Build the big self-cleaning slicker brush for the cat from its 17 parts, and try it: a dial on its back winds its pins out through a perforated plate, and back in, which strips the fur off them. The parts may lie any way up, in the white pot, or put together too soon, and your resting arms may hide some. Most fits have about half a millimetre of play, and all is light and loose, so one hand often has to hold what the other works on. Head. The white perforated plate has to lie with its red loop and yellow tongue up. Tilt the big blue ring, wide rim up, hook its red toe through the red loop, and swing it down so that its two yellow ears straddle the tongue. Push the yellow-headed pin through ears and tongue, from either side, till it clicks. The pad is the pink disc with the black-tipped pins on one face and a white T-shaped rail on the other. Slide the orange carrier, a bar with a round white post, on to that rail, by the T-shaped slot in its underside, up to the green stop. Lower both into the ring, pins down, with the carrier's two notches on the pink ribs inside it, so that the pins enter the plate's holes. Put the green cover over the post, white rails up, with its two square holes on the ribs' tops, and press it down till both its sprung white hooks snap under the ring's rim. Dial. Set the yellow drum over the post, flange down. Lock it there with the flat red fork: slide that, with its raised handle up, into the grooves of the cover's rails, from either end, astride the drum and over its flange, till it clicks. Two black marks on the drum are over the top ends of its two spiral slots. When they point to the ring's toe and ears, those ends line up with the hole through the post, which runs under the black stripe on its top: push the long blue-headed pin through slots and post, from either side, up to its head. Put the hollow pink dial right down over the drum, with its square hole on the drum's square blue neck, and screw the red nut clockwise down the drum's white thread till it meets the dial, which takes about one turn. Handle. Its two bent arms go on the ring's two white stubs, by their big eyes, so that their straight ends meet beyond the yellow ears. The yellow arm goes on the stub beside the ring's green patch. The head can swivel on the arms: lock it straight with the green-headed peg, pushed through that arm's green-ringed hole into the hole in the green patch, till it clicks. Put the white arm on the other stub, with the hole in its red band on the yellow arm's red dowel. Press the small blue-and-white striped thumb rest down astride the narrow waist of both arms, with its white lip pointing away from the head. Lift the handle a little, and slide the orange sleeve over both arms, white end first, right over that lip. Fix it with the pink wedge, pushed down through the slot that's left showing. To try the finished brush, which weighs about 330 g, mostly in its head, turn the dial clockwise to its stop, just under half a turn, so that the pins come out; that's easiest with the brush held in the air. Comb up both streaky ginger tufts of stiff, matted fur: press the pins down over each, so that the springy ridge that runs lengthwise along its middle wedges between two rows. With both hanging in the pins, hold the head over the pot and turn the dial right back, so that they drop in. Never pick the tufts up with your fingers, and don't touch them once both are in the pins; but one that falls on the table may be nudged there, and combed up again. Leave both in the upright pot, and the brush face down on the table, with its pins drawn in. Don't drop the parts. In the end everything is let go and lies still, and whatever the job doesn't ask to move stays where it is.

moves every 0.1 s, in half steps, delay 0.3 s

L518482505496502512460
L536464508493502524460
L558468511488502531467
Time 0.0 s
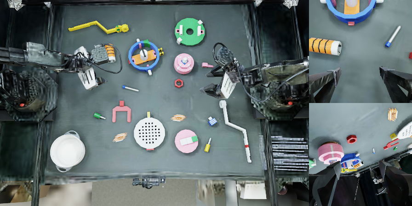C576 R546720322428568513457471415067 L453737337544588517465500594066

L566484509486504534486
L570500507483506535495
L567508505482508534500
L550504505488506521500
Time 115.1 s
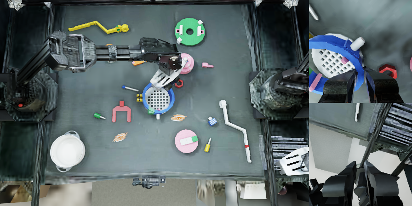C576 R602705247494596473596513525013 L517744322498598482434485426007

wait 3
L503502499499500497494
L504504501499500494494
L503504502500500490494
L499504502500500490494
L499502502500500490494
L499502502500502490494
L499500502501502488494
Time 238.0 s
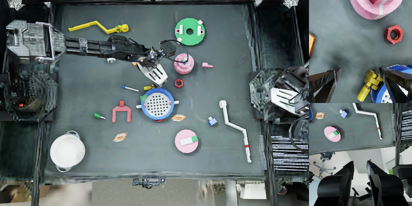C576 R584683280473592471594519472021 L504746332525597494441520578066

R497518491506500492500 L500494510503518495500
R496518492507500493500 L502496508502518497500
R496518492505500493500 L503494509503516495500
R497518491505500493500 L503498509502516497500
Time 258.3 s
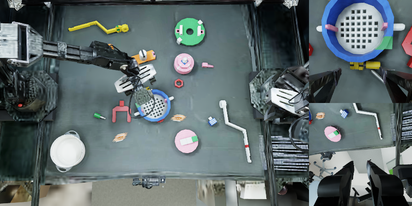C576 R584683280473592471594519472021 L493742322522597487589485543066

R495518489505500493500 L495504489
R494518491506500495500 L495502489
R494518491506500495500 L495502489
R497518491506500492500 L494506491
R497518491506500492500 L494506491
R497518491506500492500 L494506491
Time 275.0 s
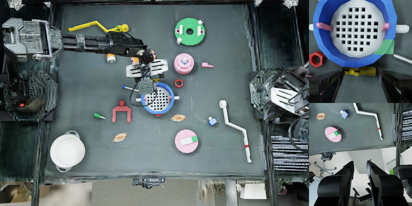C576 R584683280473592471594519472021 L503744331516597481598485509054

R495518489505498493500 L511504505
R495518489506500495500 L509504504
R495518489505500493500 L507506505
R497518491506500492500 L508508503
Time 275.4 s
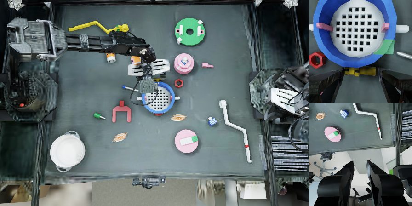C576 R584683280473592471594518472021 L504745331516597481599486507054

R497518491506500492500 L504506501
R497518491506500492500 L503504502
R497518491507500493500
R496518492506500495500 L503500502
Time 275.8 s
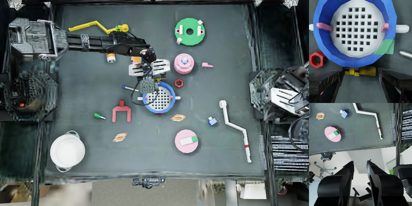C576 R584683280473592471594518472021 L504746332516597481599485507054

R495518489505500493500
R498518489506498492500 L503500502
R496518488505498493500
R495518489505500493500
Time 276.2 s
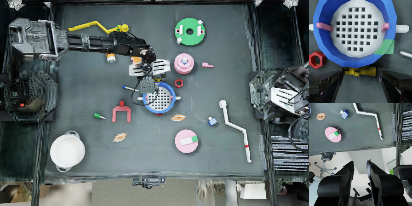C576 R584683280473592472594519471021 L504746332516597481599485507054

R497518491506500492500 L505498503
R497518491506500492500
R497518491506498492500
R497518491506498492500 L503498502
R496518492506500495500 L503498502
R494518491506500495500
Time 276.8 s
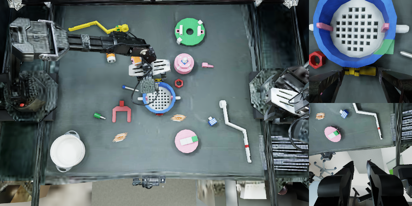C576 R584683280473592471594518472021 L504747332516597480599485508054

R495518489505500493500
R498518489506500492500
R496518488505500493500
R497518491506500492500
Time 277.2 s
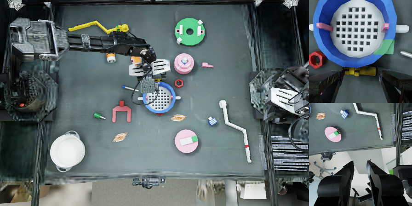C576 R584683280473592471594519472021 L504747332516597480599485508054

R497518491506500492500
R497518491506500492500
R497518491506500492500
R497518491506500492500
R495518489505500493500
R495518489505500493500
R495518489505500493500
R495518489505500493500 L501500498500500500514
R497518491505500493500 L500502500500500500514
R497518491506500495500 L500500500500500500512
R497518491507500493500
R497520491506500492500
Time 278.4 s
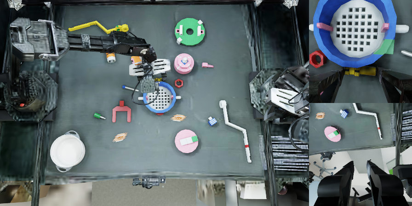C576 R584683280473592471594518472021 L505746332517597481598485508065

R498520489506500492500
R497518491506500492500
R497518491506500492500
R497518491506498492500
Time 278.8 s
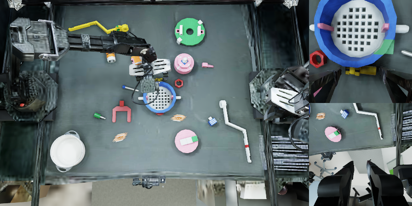C576 R584683280473592471594519471021 L505746332517597481598485508066

R495518489505498493500
R495518489505500493500
R495518489505500493500
R496518492507500493500
R495520489507500493500
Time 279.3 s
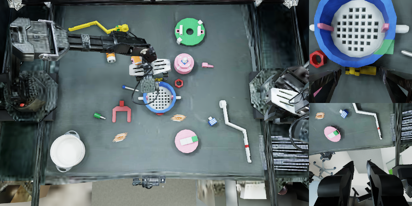C576 R584683280473592471594518472021 L505746332517597481598485508066

R494518491505500493500
R497518491505500493500
R497520491506500492500
R495518489506500492500
R497518491506500492500
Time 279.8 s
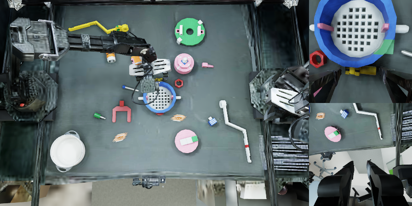C576 R584683280473592471594519472021 L505746332517597480598485508066

R497518491507500493500
R497518491506500492500
R494518491505500493500
R495518489506500492500
R496518492507500493500
R496518492506500495500
R494518491506500495500
R497518491506500492500
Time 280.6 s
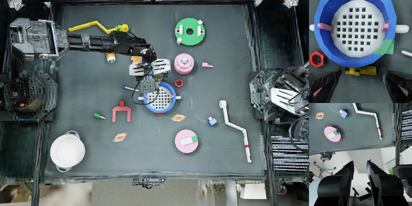C576 R584684280473592471594518472021 L505746332517597480598485508066

R496518488505500493500
R498518489505500493500
R497518491505500493500
R497518491506500492500
R497518491506500492500
R497518491506500492500 L500466507
R497518491506498492500 L500430517
R497518491506500492500 L493412527508498506500
R497518491505500493500 L487412530516494511500
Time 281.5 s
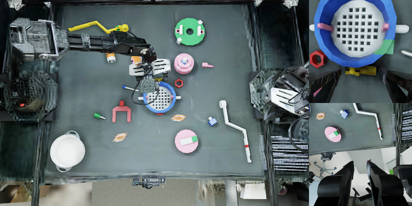C576 R584683280473592471594519472021 L504746332516597480599485507066

R494518491506500495500 L478444531526492518500
R494518491506500495500 L472474534531490522500
R495518489506500492500 L473488532537490521500
R497518491506500492500 L476490532540490520500
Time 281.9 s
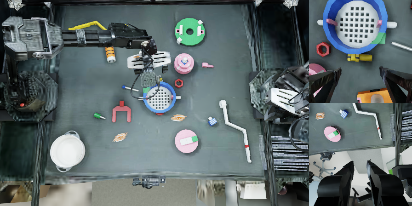C576 R584683280473592471594518472021 L501735338508599487599493511066

R497518491506500492500 L481486535542490520500
R495516489505500493500 L483484539542490517500
R495518489505500493500 L488484535540490513500
R495518489505500493500 L493482532536492508500
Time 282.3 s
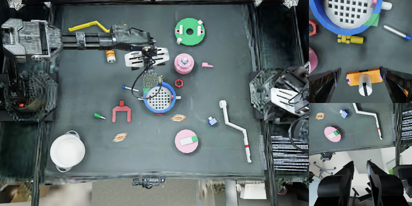C576 R584684280473592471594518472021 L496733345495599509598503520066

R495518489505500493500 L496484524530494506500
R497518491507500493500 L500488514521498505500
R497518491507500493500 L501482520527494504500
R497518491506500492500 L500478529537490503500
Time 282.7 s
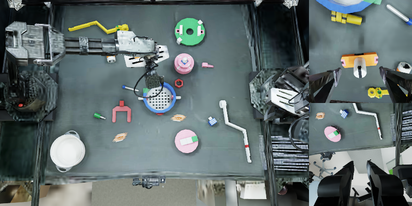C576 R584683280473592471594518472021 L494731351487595528596504528066

R498518489505500493500 L501482520528494502500
R495518489505500493500 L505486506514500500500
R495518489505500493500 L506494499506502499500
R497518491506500492500 L504496498
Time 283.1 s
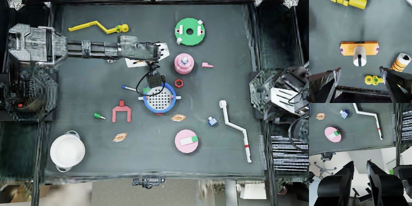C576 R584684280473592472594519472021 L493728355483589541594502534066

R497518491506500492500 L504496498
R497518491505500493500 L502498497
R495516489505500493500 L505496496
R495516489505500493500 L504496498
R495518489505500493500 L503498495
R495518489506500492500 L505496496
R495518489506500495500 L504496498
R497518491506500495500 L504496498
R496518492507500493500 L503498495
R498518489505498493500 L505496496
R498518489506498492500 L505496496
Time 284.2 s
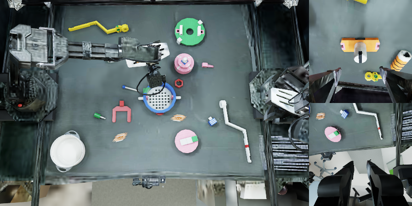C576 R584683280473592472594519471021 L493728355483589542594502534066

R497518491506498492500 L503498495
R495516489505500493500 L504496498
R495518489505500493500 L504498498
R495518489505500493500 L504498498
R495518489506500492500 L505496496
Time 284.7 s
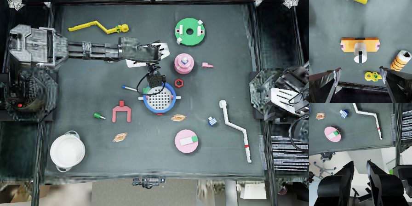C576 R584684280473592471594519472021 L493728355483589542594502534066

R496518492506500492500 L502498497
R497518491505500493500 L504498498
R494518491506500495500 L504496498
R494518491506500495500 L504496498
R496518492506500492500 L504496498
R497518491506500492500 L504498498
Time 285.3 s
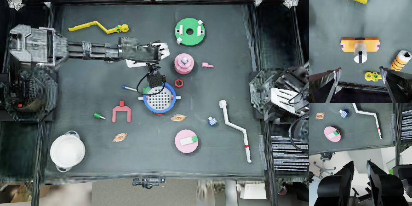C576 R584683280473592471594518472021 L493728355483589542594502534066

R498518489506500492500 L505496496
R497518491505500493500 L503498495
R495518489506500495500 L505496496
R494518491505500493500 L504504498506502499480
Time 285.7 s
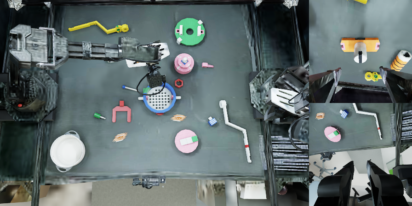C576 R584684280473592471594518472021 L493728355483589542594502534066

R497518491506500492500 L503508499507502500480
R497518491506500492500 L502518501507502500489
R496518492505500493500 L500522500507502500500
R495518489506500495500 L497526501507502500500
R495518489505500493500 L497528498508504503500
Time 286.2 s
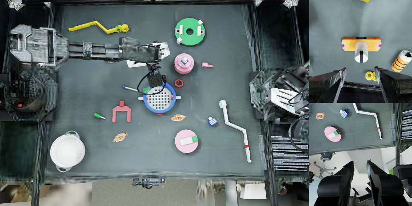C576 R584684280473592471594518472021 L493729356483588544594500535047

R495518489505500493500 L497530501505504503500
R497518491506500492500 L497530501
R497518491507498493500 L496530502
R497518491507498493500 L494528501
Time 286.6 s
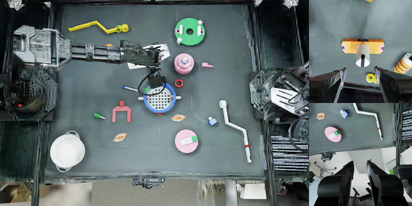C576 R584683280473592471594519471021 L493733357484587546594499535047

R497518491505500493500 L493522503
R495518489505500493500 L492516504
R495518489505500493500 L493514503
R497518491506498492500 L493514503
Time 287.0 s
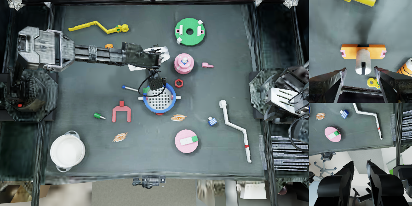C576 R584683280473592471594519472021 L493737357484587546594499534047

R497518491506500492500 L493516503
R496516492505500493500 L492516504
R496518492507500493500 L494516505
R495518489505500493500 L493510503
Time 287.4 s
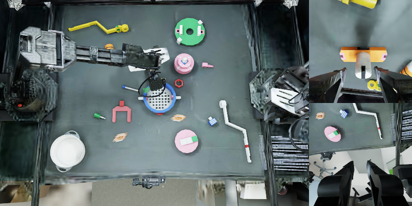C576 R584683280473592471594518472021 L493739357484587547594499534047

R494518491506500495500 L493506503
R494518491505500493500 L493504503
R496518492506500492500 L493504503
R497518491506500492500 L493506503
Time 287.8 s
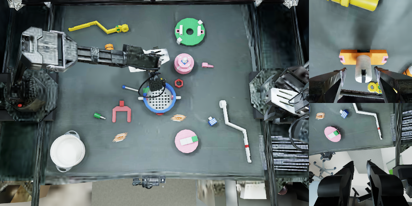C576 R584683280473592471594519472021 L494740357484587547594499534047

R497518491507500493500 L493504503
R495518489505500493500
R495518489505500493500
R497518491506500492500
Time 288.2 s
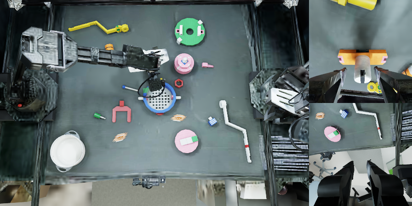C576 R584683280473592471594518472021 L493741357484587547594500534047

R497518491506500492500
R497518491505500493500
R497518491505500493500
R495518489506500495500
R494518491507500493500
R497518491506500492500
R498518489506500492500
R497518491506498492500
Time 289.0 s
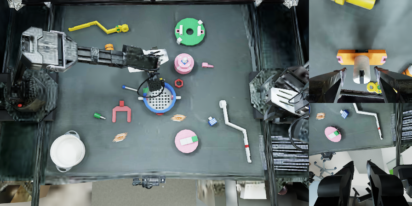C576 R584683280473592471594519471021 L493741357483586547594500534047

R495518489505500493500
R497518491505500493500
R495518489506500495500
R496518492507500493500
R497518491506500492500
R497518491506500492500
